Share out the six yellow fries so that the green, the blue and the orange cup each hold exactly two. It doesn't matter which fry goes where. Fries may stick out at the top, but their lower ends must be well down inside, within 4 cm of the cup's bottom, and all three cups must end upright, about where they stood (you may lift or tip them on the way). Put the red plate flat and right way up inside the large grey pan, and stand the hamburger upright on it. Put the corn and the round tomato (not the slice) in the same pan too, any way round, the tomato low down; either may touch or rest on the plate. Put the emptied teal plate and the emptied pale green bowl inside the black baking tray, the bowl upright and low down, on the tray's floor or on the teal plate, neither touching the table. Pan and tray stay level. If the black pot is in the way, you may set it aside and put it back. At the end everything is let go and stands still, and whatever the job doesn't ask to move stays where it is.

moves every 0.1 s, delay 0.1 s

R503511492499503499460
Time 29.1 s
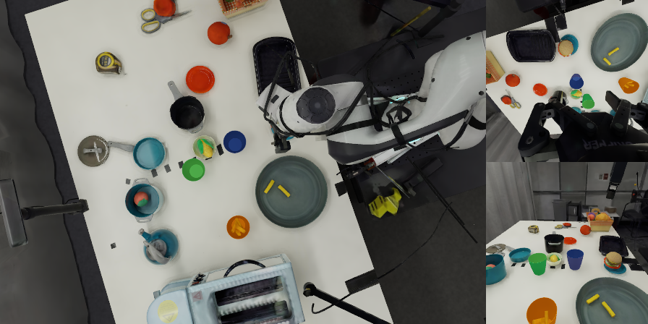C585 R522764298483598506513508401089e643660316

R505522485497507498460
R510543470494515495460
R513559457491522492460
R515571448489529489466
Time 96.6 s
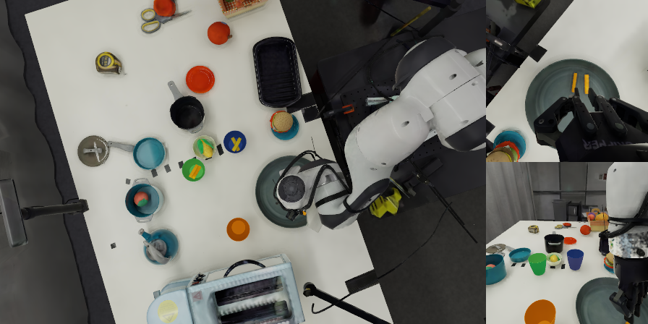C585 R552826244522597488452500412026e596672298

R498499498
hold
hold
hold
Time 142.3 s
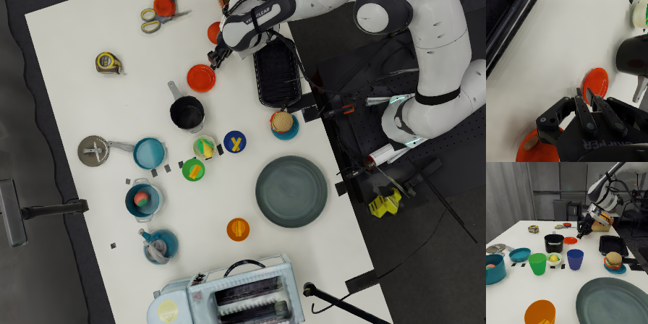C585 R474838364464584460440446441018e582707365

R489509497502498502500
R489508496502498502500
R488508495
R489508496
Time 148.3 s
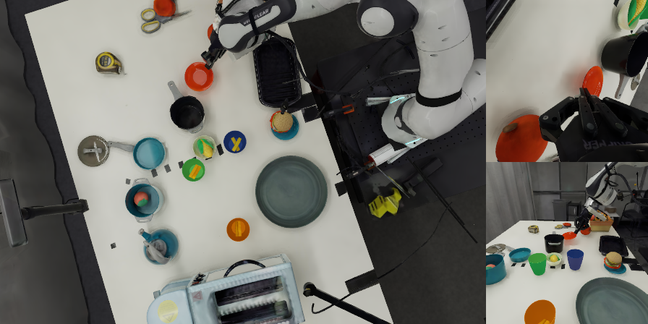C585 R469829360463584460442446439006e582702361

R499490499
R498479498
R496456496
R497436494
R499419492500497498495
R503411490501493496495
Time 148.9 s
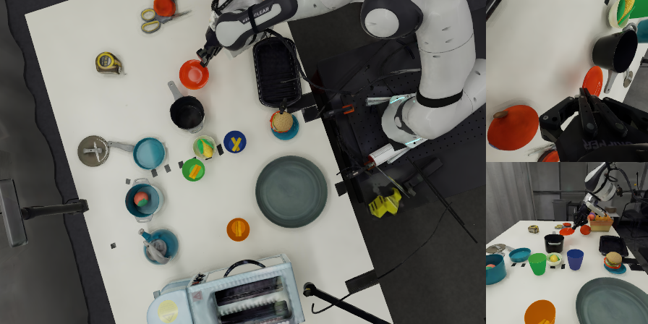C585 R465817359461583461445444438006e584697359

R517422478503489494495
R529437468504487493495
R547462451506482492495
R562482438507478491495
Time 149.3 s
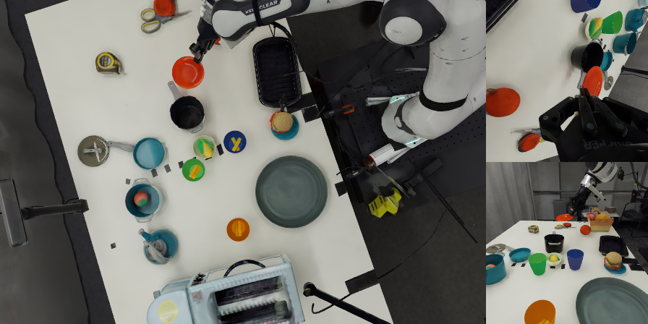C585 R465794351466584457453445431005e589686351

R574499430508473491495
R580508430508470492495
R583512432508467493495
R583513435507466493495
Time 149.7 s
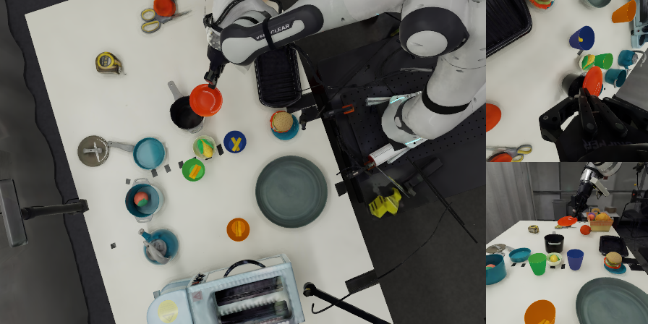C585 R479794330481586453469449419005e593679344

R582512437505465494495
R581512439504465494495e517478465
R579512440502465495495e515481467
R577511439501465495495
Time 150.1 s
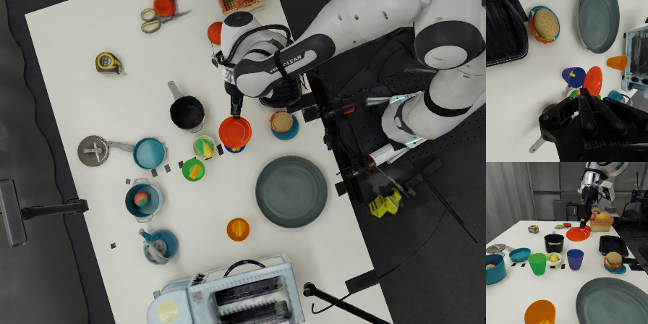C585 R501799305504587450501450413005e596674336

R575510438498466496495
R574509438496467497495
R573512439495469497495
R572515440494471497495
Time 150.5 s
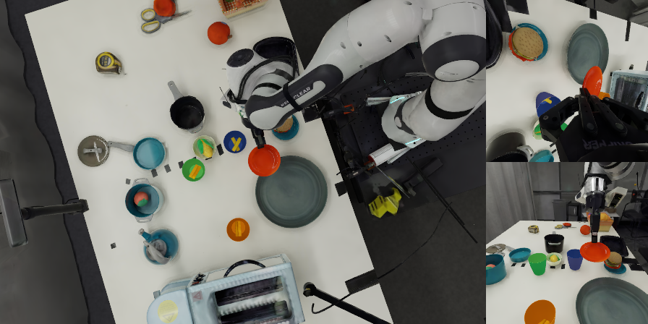C585 R518802286521584450526446420005e596672331

R569523444493475497495
R565531446492477497495
R551545464493482498495e473519505
R538557479494487499495e462529513
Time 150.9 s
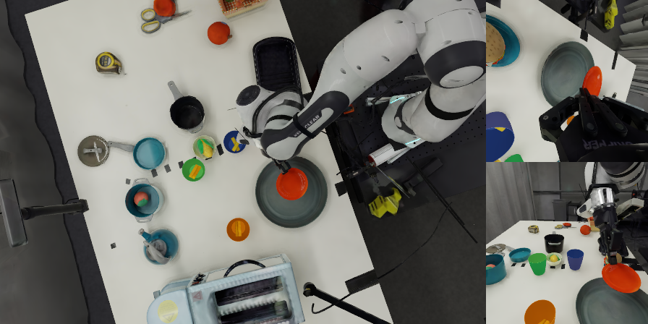C585 R539810266537579451546439436005e592674329

R524562496496492499495
R516563506498496499495
R510553510
R507542510
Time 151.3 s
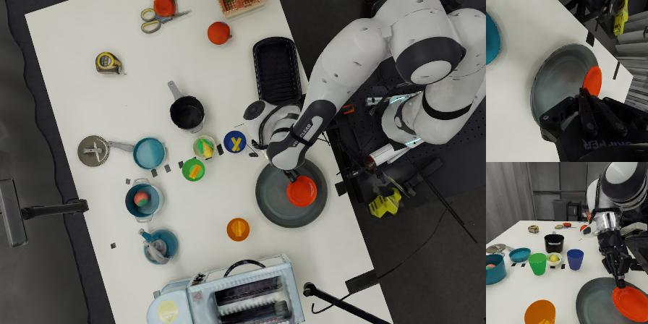C585 R545826264540576450549436441005e583682332

R504531508
R502524507502498501495
R501516506503497501495
R501510506503497501495
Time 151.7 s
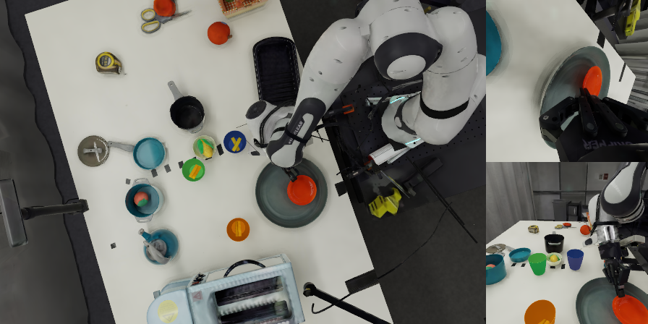C585 R546834264540576449548435442005e578688335

R501506506503498500495
R501504507503498500495
R501504508503498500495
R502504508503498500495
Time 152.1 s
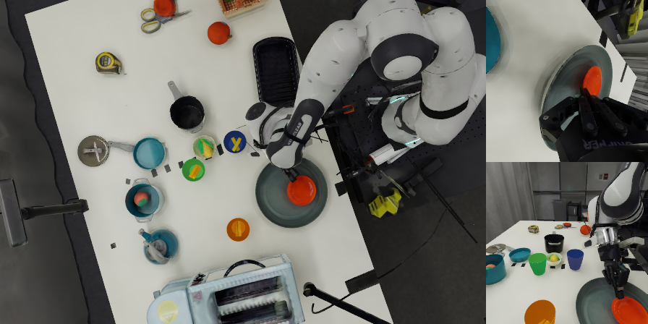C585 R546835264540576449549435442005e577689335

R502503506
R502501503
hold
hold
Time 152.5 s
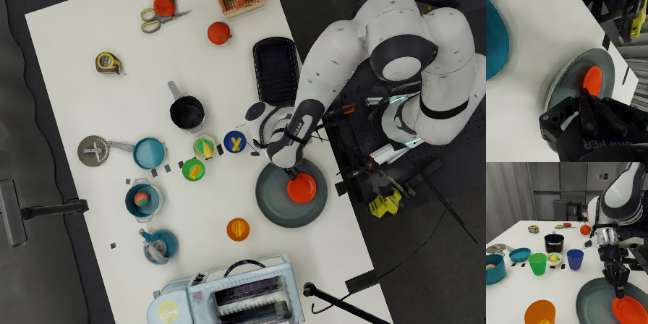C585 R546836266541577451550436442005e577689335

hold
hold
hold
hold
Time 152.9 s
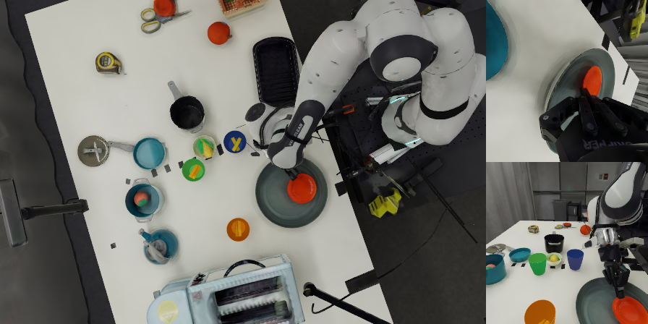C585 R547836266541577451550436441005e577689335

R500499501500500500515
R500499501500500500515
R500499502500500500515
R500499502500500500505
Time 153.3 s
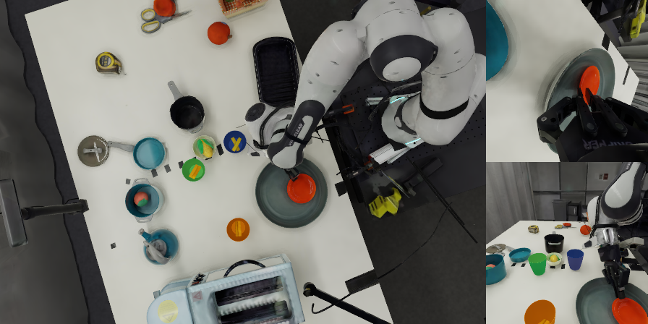C585 R546836266541577451550436441020e577689335

R495491508
R490484513
R488475523504497503500
R489468530508495506500
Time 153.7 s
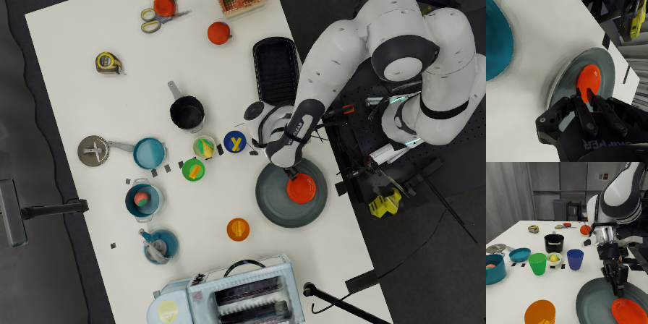C585 R544834267541578452550437441019e578687334

R488464550520487513500
R488461565531481519500
R489462579541475522500
R490462585547472523500
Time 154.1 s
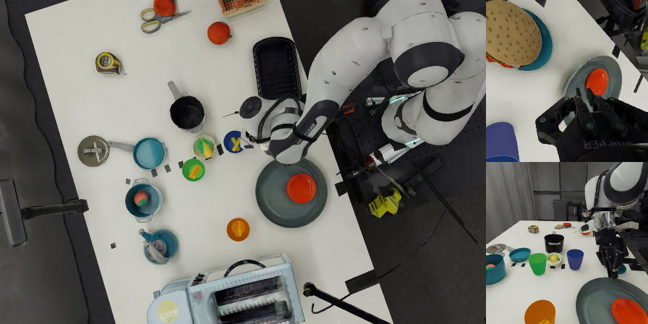C585 R537827281534590472565456438019e586678329

R492470577541475519500
R495480568533480514500
R501497547519488508500
R506511531509494503500
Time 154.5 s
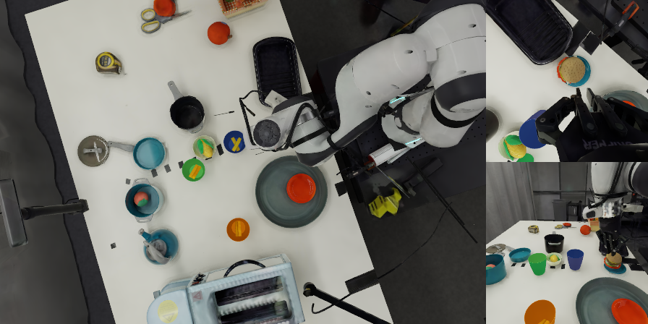C585 R532817306515596522586498449019e599669317

R507515514
R506514503
R504512497
R504510494
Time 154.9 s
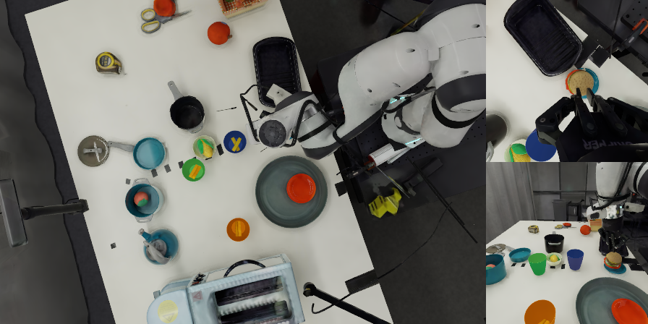C585 R533819311514596526587501450019e599668317

R503509494
R503509494
R503509495
R502507497
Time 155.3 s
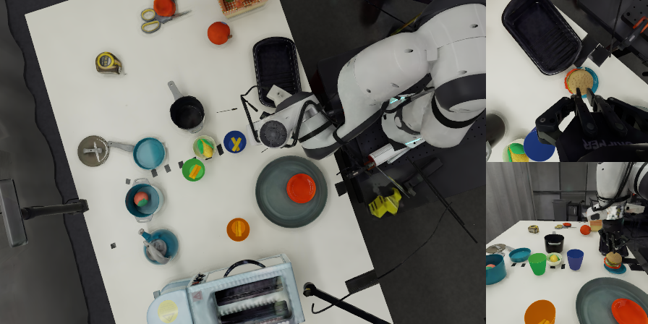C585 R533820310514596525587500451019e599669317

R501504499
hold
hold
R499498500
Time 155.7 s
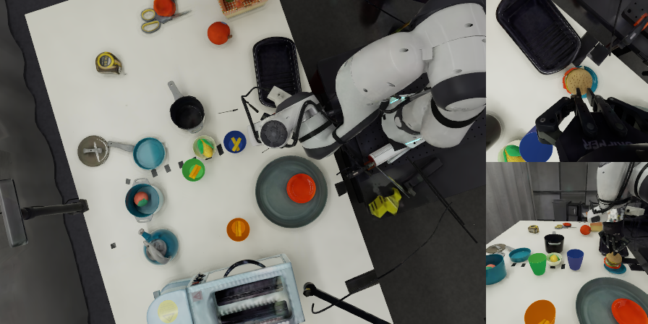C585 R533821310514596524587500451019e598669318

R499498500
R499498501
R499498501
R499498501
R499498500
R499498500
R499498501
R500498501
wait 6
R502504503500500500540
R503508506500500500540
R504512509500500500540
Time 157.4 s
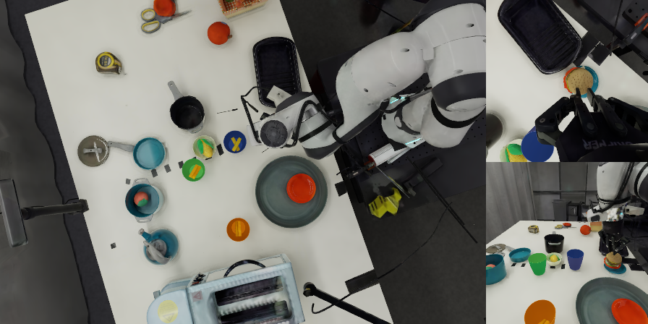C585 R533821310514596525587500451031e598669318

R505516510499501500540
R504519508499501500540
R503522506498501500540
R503524504498501500531
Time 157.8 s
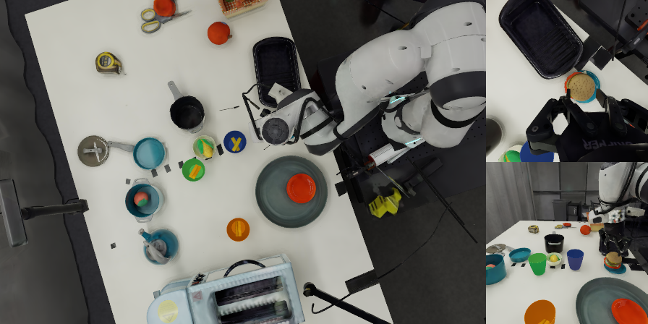C585 R535824314514596526587501451066e597670319

R502525504498501500522
R503525503498501500513
R502526502498501500505
R502526501
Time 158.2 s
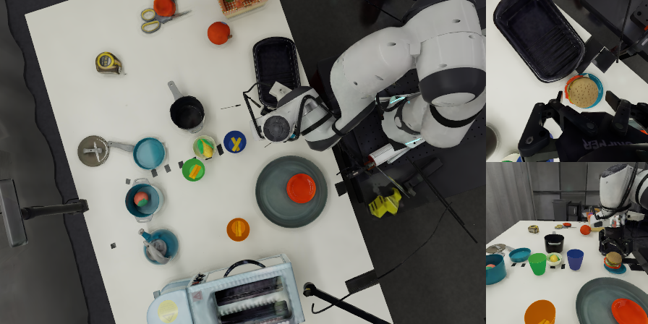C585 R536828316514596526587501451089e593672321

R501526501
R500521499
R498516498
R497511497
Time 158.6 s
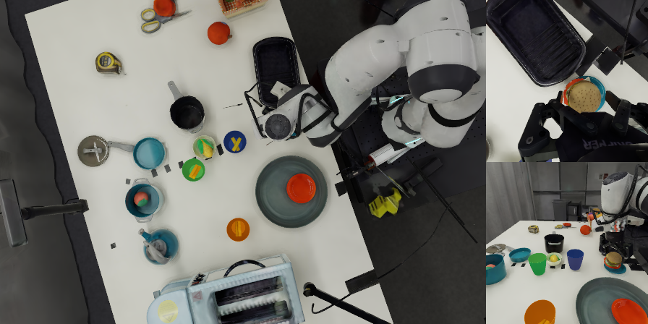C585 R537833317514596525587500451089e591674322

R495508496
R495507496
R496507497
R497507497
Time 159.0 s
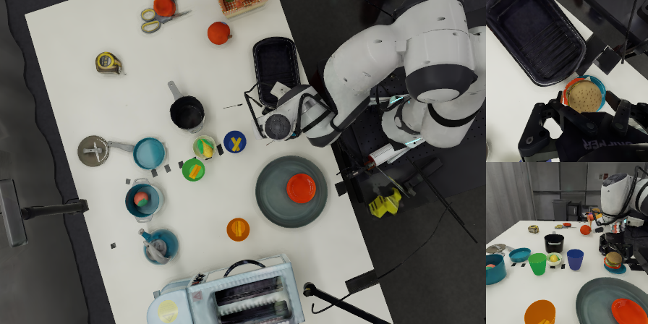C585 R536833317514596525587500451089e590675322

R498506499
R499504499
hold
hold
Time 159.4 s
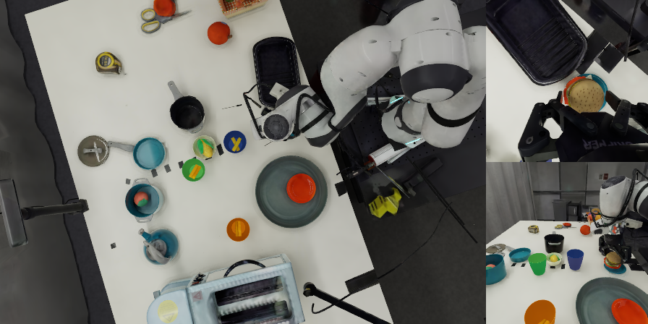C585 R536835316514596524587500450089e588676323

hold
hold
hold
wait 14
R502500500500500500460
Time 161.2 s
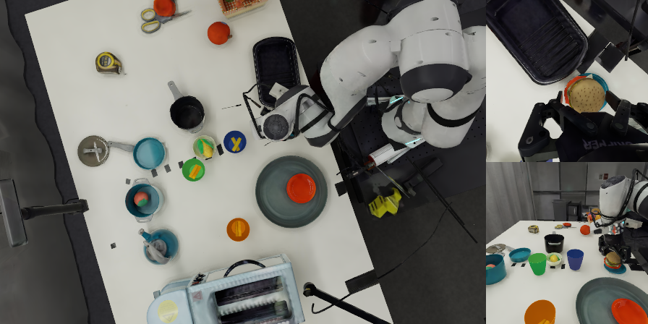C585 R536835316514596524587500450089e588676323

R501499500500500500460
R500499500500500500460
R500499500500500500460
R500491499500500500460
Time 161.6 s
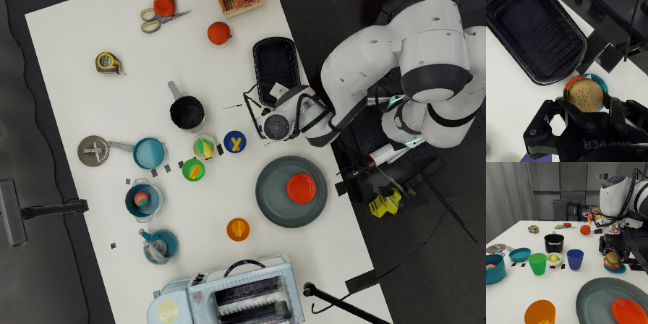C585 R536835316514596524587500451067e589675322

R500482499500500500460
R503468488500499500460
R508456478499497499460
R517455458500493498490
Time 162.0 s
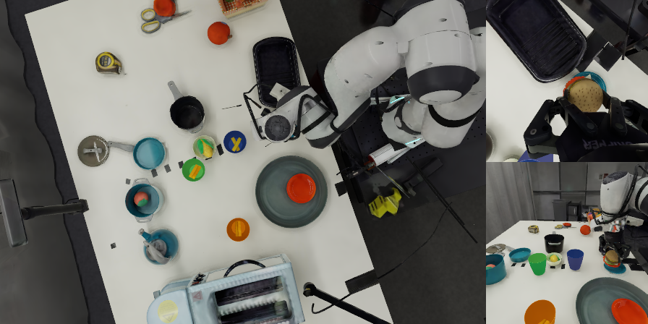C585 R535831314512596524587501451067e592673321

R524458443500489498490
R530469431500486498490
R533477425501484498490
R533486423501484498490
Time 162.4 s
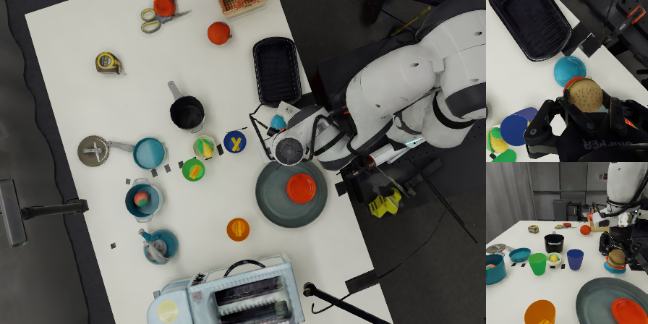C585 R541821296509597524592501460067e602667313

R531491422501484498490
R528500422501487498490
R527507423500488497490
R520521436500492497490
